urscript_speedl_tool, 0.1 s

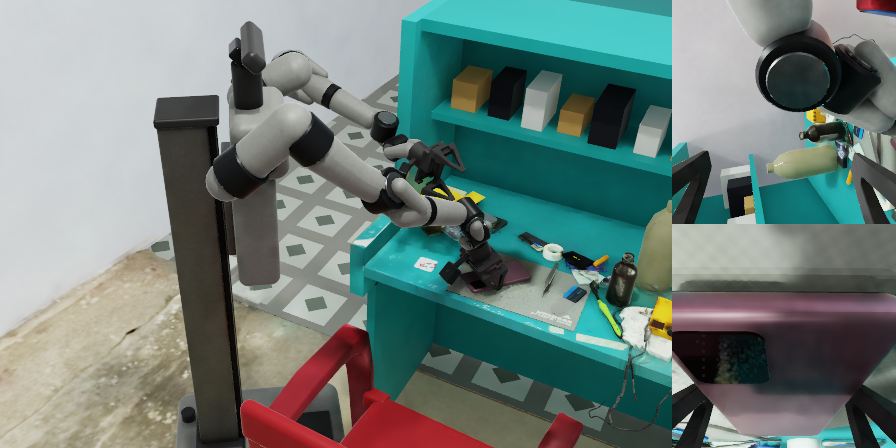R 384 1232 1565, 39 91 14, -37 2 93, 78. L 280 973 1593, 66 25 -71, -16 97 19, 90. Base. Camera 1248, 0 56 83, 100 0 0

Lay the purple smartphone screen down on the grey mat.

speedl(in_tool([0.000, 0.000, 0.000, 0.00, 0.00, 0.00]), a=5) # right
rq_move(150) # right
speedl(in_tool([0.000, 0.000, 0.000, 0.00, 0.00, 0.00]), a=5) # left
rq_move(0) # left
set_base([0.000, 0.000, 0.00])
